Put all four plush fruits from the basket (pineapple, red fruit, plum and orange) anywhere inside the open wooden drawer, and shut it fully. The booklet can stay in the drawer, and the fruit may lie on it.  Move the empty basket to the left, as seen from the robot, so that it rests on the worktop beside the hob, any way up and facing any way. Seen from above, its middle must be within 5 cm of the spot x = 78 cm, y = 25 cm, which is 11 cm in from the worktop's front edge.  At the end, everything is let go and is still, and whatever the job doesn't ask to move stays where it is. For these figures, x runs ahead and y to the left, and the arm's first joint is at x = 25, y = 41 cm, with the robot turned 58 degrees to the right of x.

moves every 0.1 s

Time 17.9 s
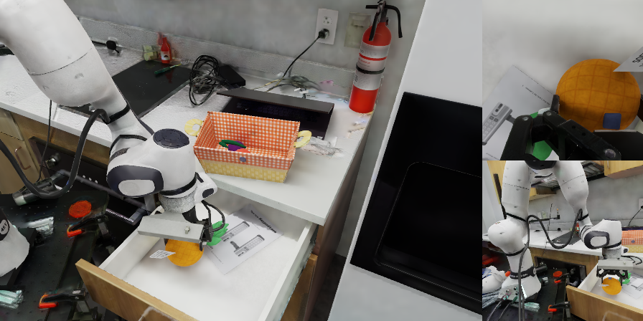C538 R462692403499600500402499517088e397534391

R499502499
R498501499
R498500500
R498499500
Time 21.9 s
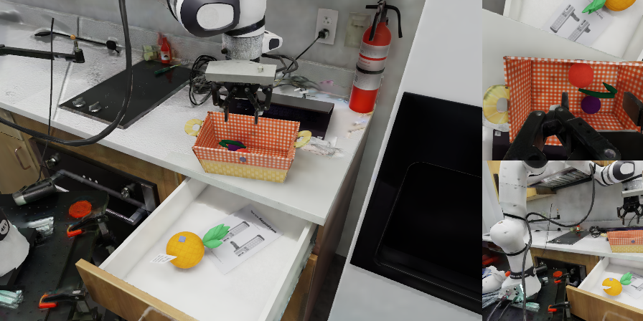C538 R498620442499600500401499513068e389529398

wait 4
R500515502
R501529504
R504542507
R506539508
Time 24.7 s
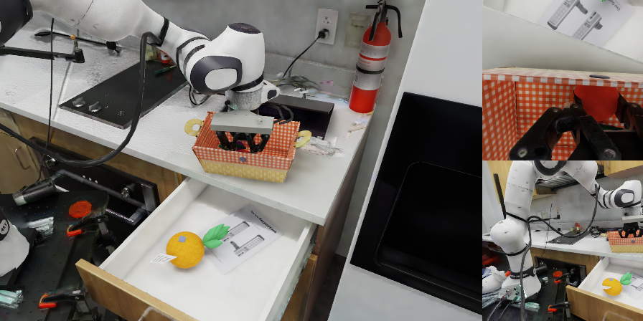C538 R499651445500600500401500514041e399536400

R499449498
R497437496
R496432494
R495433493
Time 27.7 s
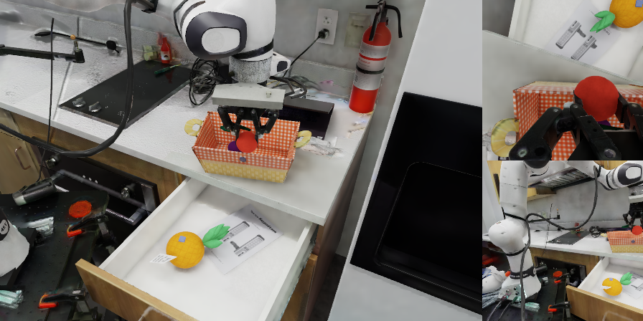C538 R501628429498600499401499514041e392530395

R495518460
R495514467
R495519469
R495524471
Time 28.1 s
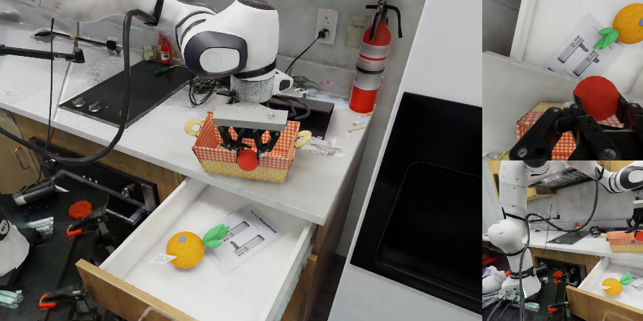C538 R502633420498600499401498514041e392530393

R495530469
R495526475
R497530476
R499533477
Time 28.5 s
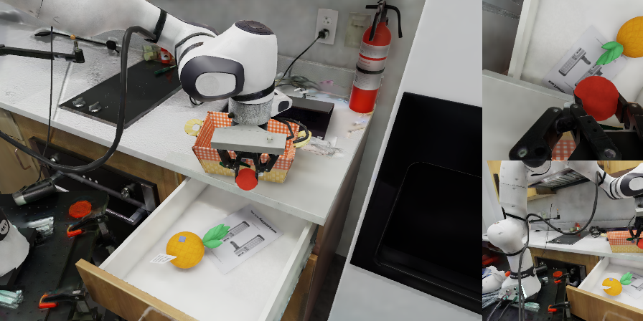C538 R501642411498600499401498514041e393531391

R499538475
R499532479
R499534479
R500535478
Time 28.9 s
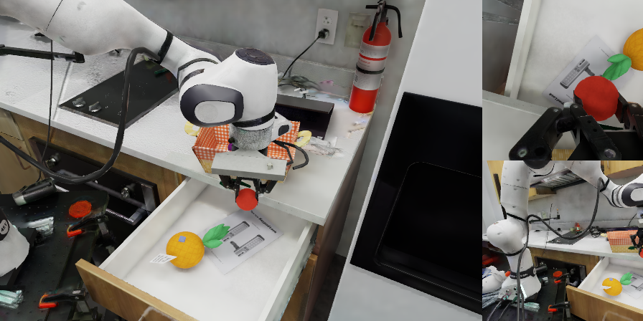C538 R501652405498600500401498514041e397533389

R500539476
R500532480
R500535481
R500537483
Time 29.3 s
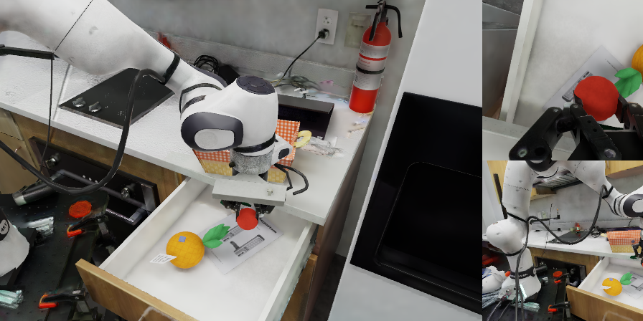C538 R502662399498600501401498515041e401536387

R500542482
R499535485
R499538487
R499540489
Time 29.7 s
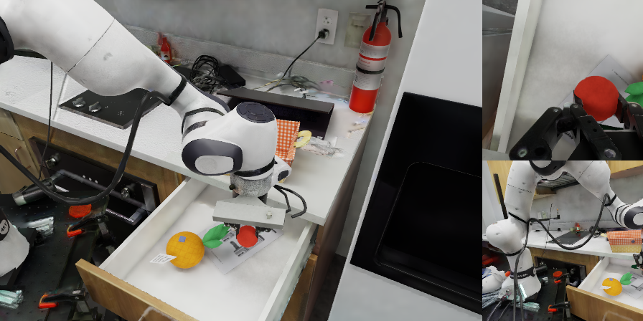C538 R502673396498600501401498515041e406541386

R499543490499498498490
R499536491498498498490
R500534491498498498490
R501529492498498498490
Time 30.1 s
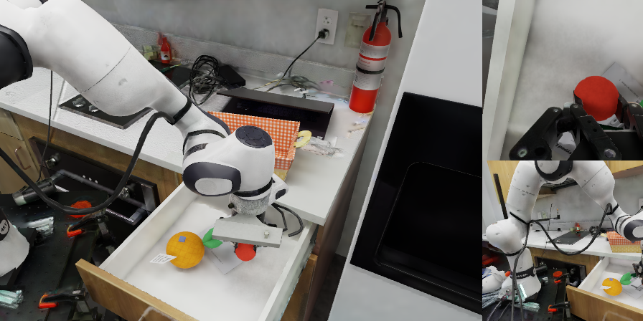C538 R501684395497600502401497515041e411546385

R502525493498498497490
R503522494497498497490
R503519494497498497490
R503515494497498498490
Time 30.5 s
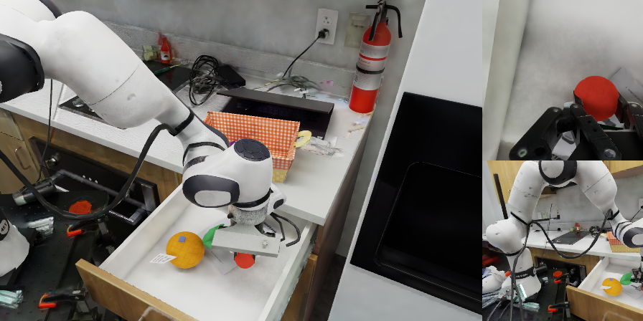C538 R500691394498600502401497515041e413549385

R504512494497498498490
R504511494497498498490
R504510494497498497490
R504508494497498497490
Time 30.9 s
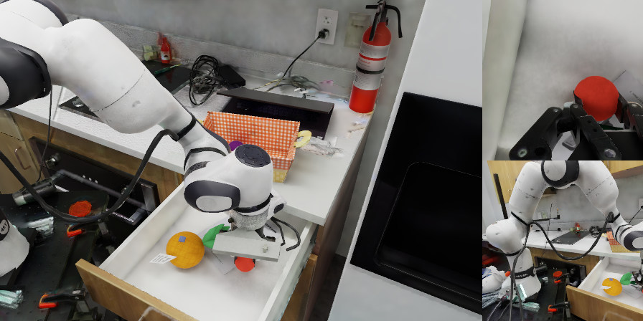C538 R501694394498600502401497515041e415551385

R503507495497498497525
R503507495497498498525
R503505495497498498525
R503503495497499498518
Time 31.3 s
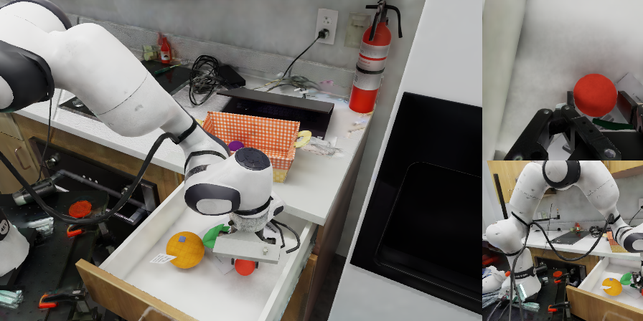C538 R501696394498600502401497515061e416552385

R503501495497499497509
R502501495497499497500
R502500495497499498500
R501501495497498498500
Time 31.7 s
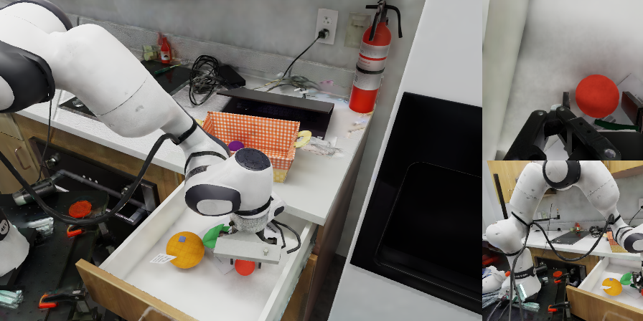C538 R501696394498600502401498514066e416552385

R500501496498499498500
R500501498
R498500500
R497500500
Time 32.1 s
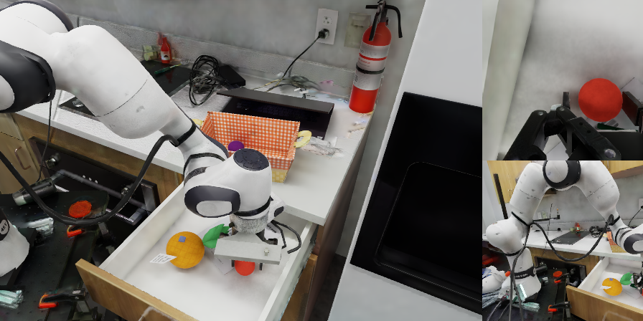C538 R502697393500600500401500513066e416552385

R497499501
R498498500
R499498499
R499497499
R499497499
R499497500
R499497500
R496474503
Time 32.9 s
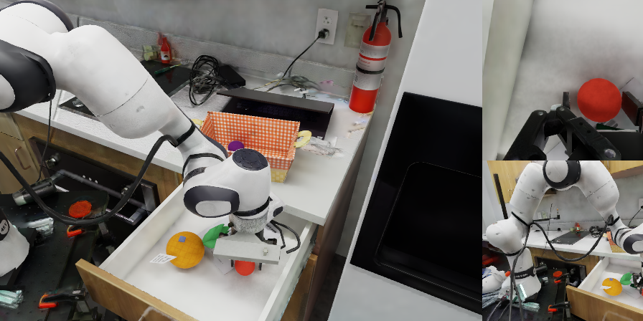C538 R502696393500600500401500513066e415551385

R492451506
R479435515
R466427524
R453428533
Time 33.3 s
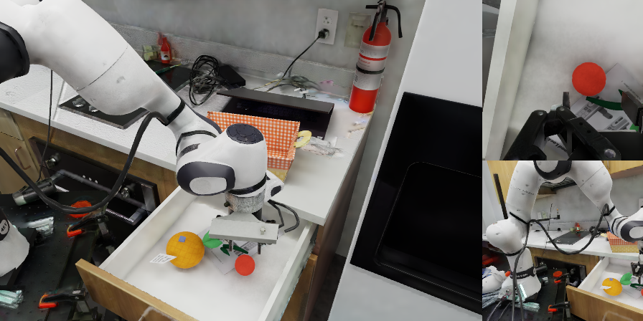C538 R500681396502600500401502513066e407543386

R459450526
R455454527
R456454529
R454448535501501503500
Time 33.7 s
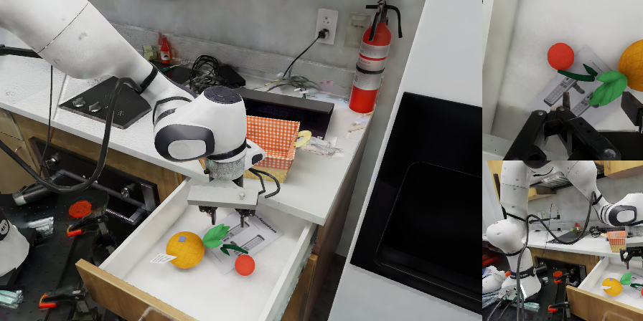C538 R489667404502600499401502513066e394531389

R458440543
R463435548
R474434552
R483435554
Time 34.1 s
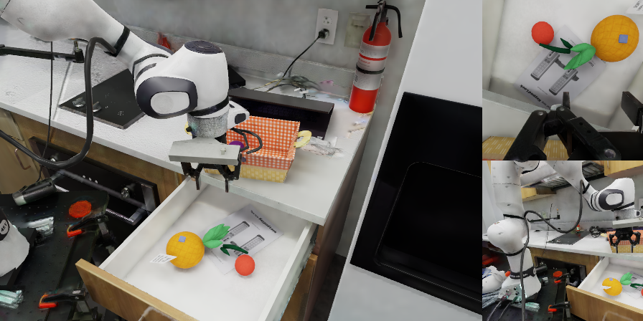C538 R480649417502600498401502513066e380524392

R494438556503500502500
R504440559503500502500
R511442561503500503500
R515443562503501503500
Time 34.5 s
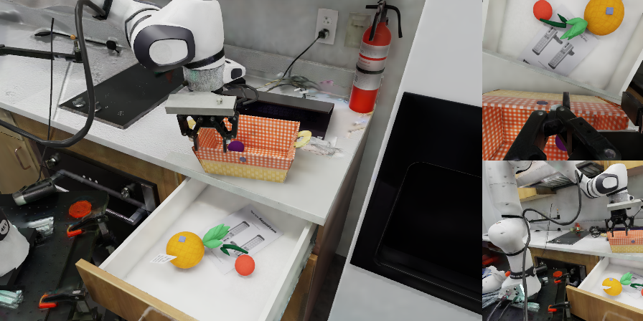C538 R480631432503600497401503513066e374522394

R517444563503501504500
R519445564503500504500
R516463548503500504500
R514482532503500504500
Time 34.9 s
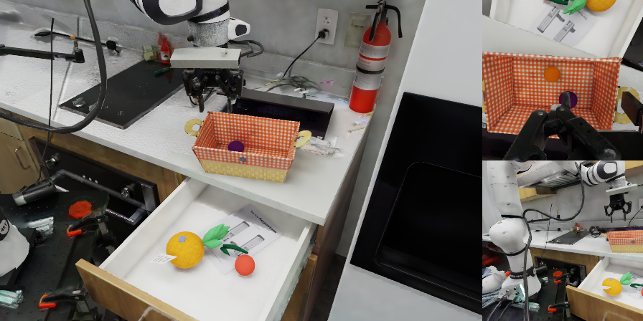C538 R483614447504600498401504514066e375522397

R511498517502500505500
R508504509502500505500
R506504508502499504500
R505502508502499504500
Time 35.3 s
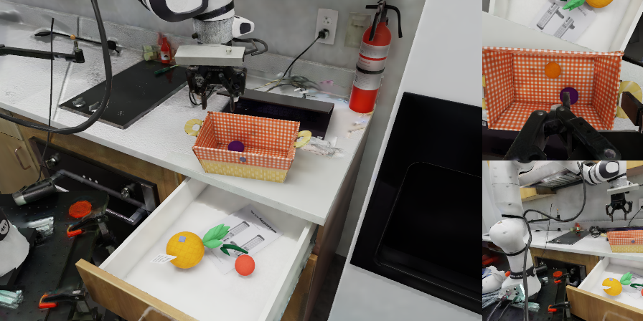C538 R484615448502600498401502514066e377523397

R505500507502499503500
R503499507
R502498505
R500498503
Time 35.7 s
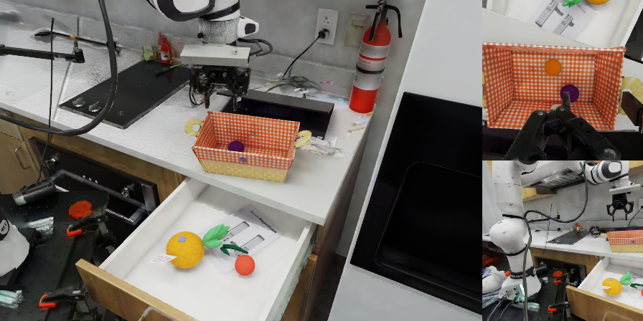C538 R486615450500600499401500514066e380525398

R498499501
R498499499
R498500499
R498500499
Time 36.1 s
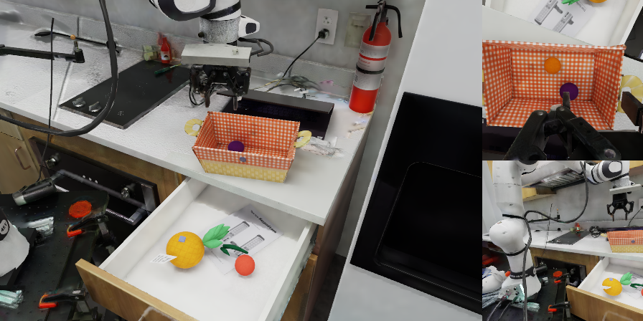C538 R486615450500600500401499513066e381525398

R498500499
R498500499
R498500499
R498500498
R498500498
R498500498
R502512507
R507523515
R512533523
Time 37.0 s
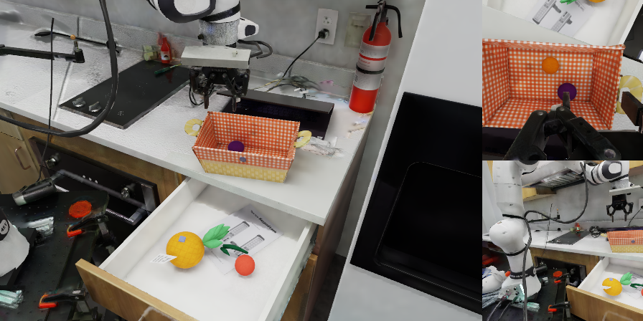C538 R485617452499600501401499512066e382525398

R518541530
R522545532
R525545533498502498500
R527544531498502497500
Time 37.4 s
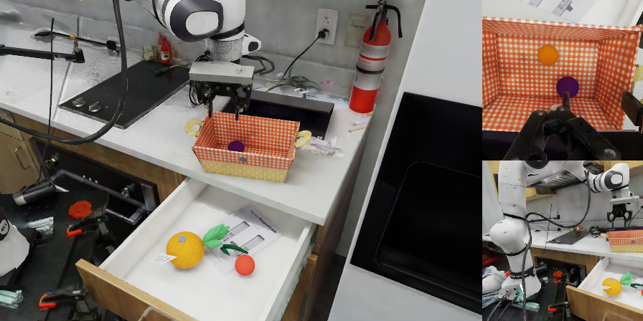C538 R487629459497600502401497512066e389529400

R527545530498502497500
R526544528498501497500
R523547521498501497500
R520550515498501497500
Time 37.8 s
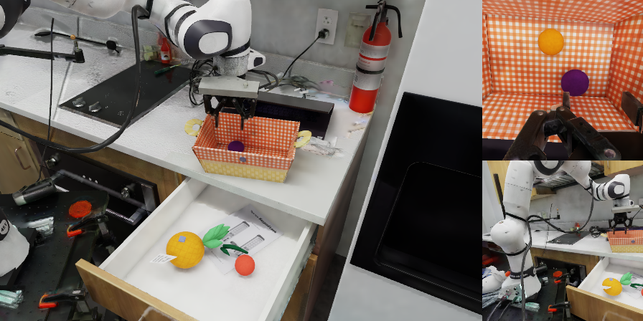C538 R490641465497600502401497512066e397535403

R517550510498502497500
R515550506498502497500
R514549505498502497500
R512536503497501496460
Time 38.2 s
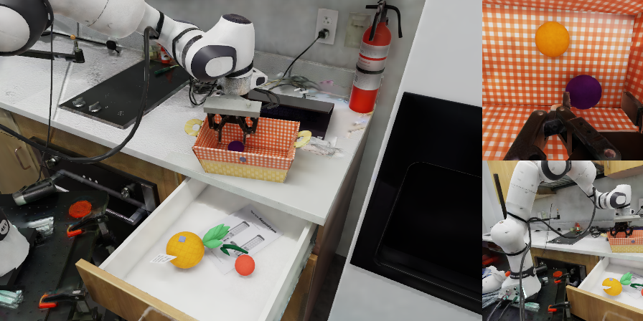C538 R491653467496600503401496512066e402539405

R511523503497501496460
R510512503497501496460
R509505502497501496460
R510503502497501496460
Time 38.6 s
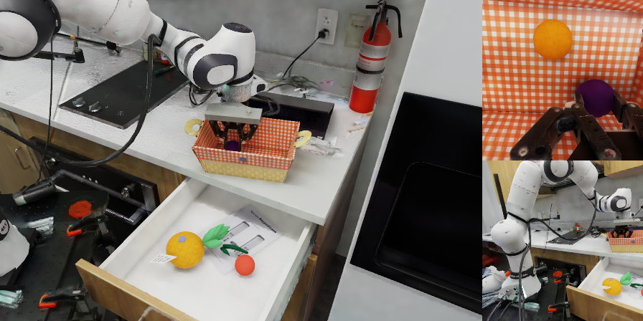C538 R492658467497600502401496512038e404541405

R510503502497501496461
R508504502498501497461
R506504502499501498461
R504504501
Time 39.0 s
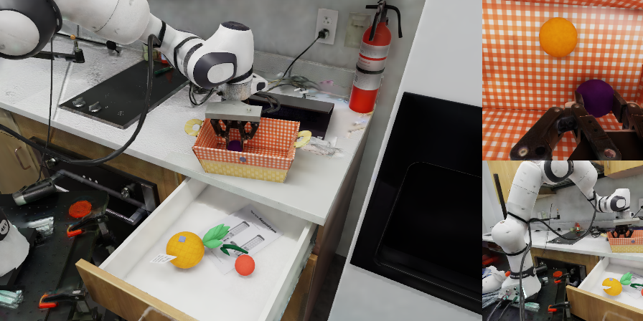C538 R493658467500600500401500513038e404542407

R503503500
R502503500
hold
R500477500
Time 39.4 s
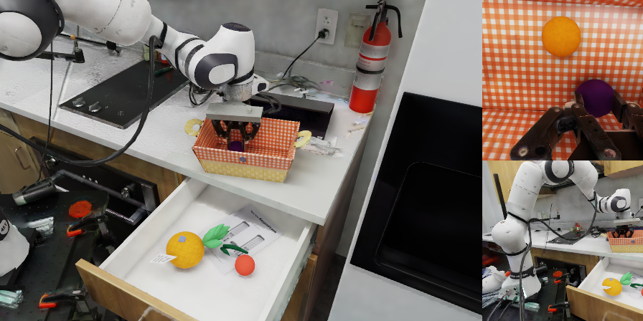C538 R494658468500600500401500514038e404542407

R499453500
R497432493
R492416486
R487432487
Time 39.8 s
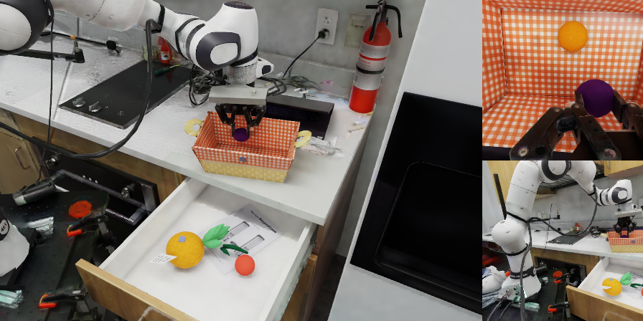C538 R498643466503600499401503515038e401539406

R482437476501498503490
R479442466501498504490
R480458470502498505490
R480472479502498504490
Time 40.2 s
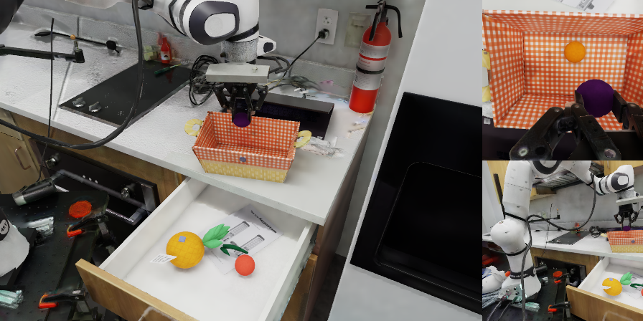C538 R498628458503600498401504516038e395533402

R479486491502498504490
R478495498502497504490
R479497501502497505490
R480496500502497504490
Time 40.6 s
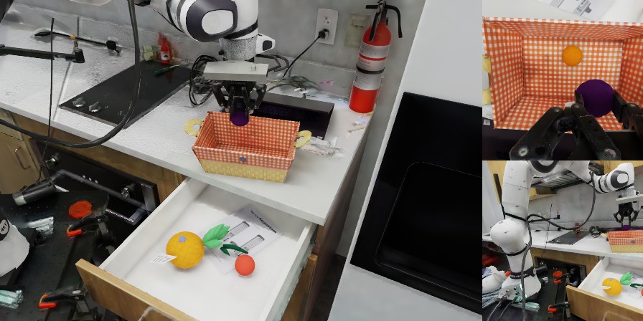C538 R496627458502600498401502515038e393532401

R484494499502498503490
R489494497
R494495497
R498498498
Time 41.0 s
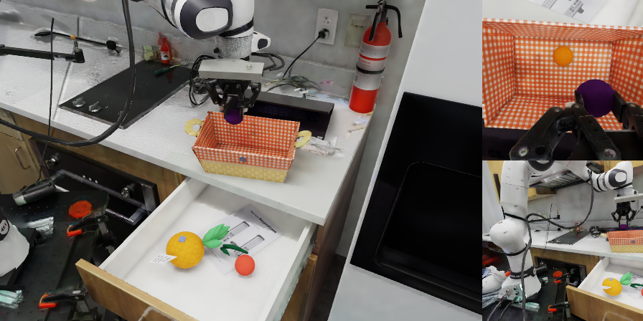C538 R493626457500600500401500513038e391530401

hold
R501502501
R502502502
R503501502
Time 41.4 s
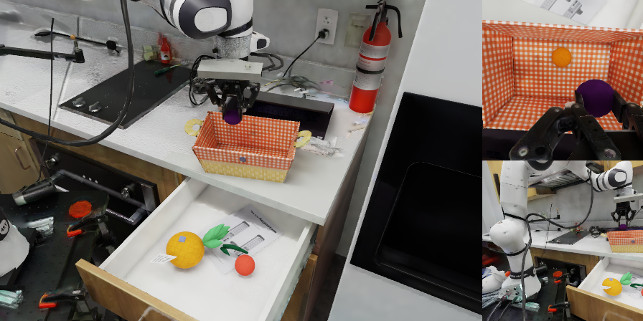C538 R492626456500600500401500513038e390530400

R503501502
R503501502
R503501502
R503501502
R503501502
R501501487
R500501472
R498501458
R496500462
R492499459
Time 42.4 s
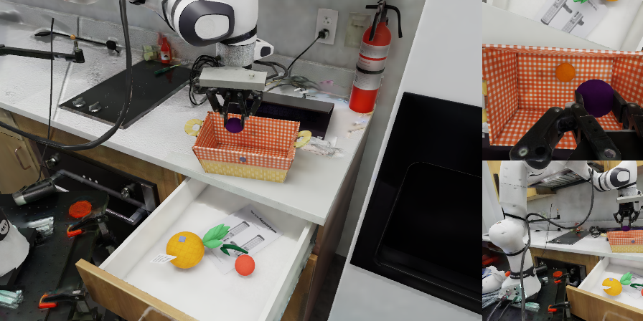C538 R494627447498600500401498514038e390529398

R489498457
R488498452
R489498461
R489502460
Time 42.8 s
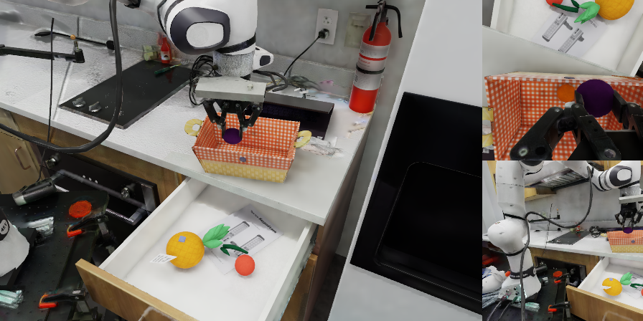C538 R492627436498600500401498514038e386527395

R489507459
R488512454
R490509463
R490513463
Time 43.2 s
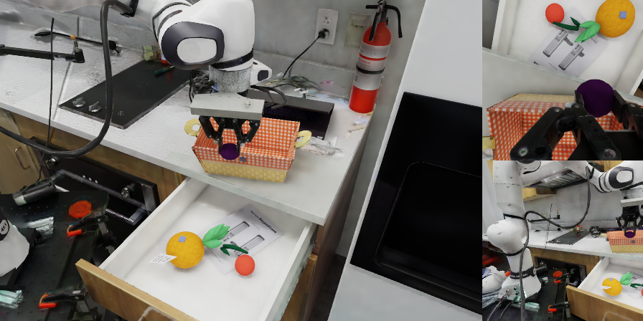C538 R491631425498600500401498514038e384526392

R490517465
R490522462
R491518469
R491521469
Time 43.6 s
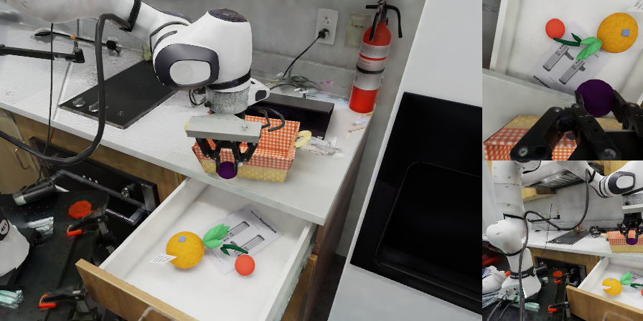C538 R490637415498600500401498514038e383525391

R491524470
R492528467
R493523473
R494525472
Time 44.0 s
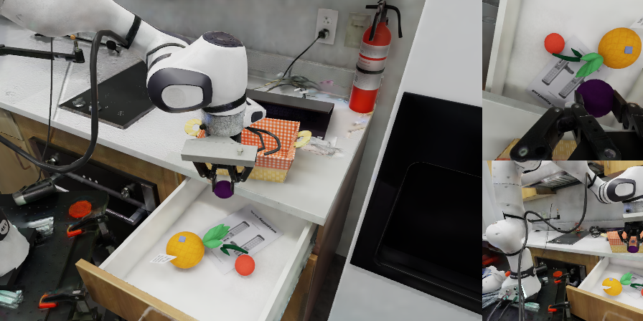C538 R488645406499600500401499514038e384525389

R496528472
R496533469
R497528474
R497530474
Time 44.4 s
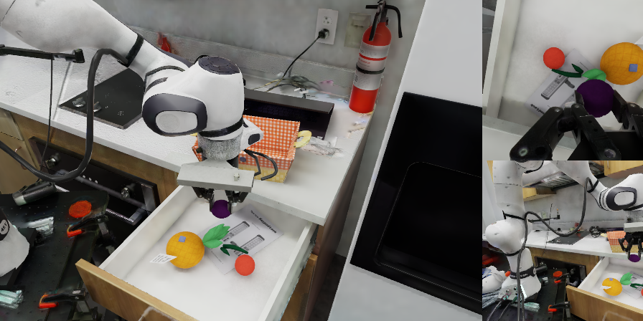C538 R487653399499600500401499514038e386527387

R498532473
R497536470
R498529475
R498532476
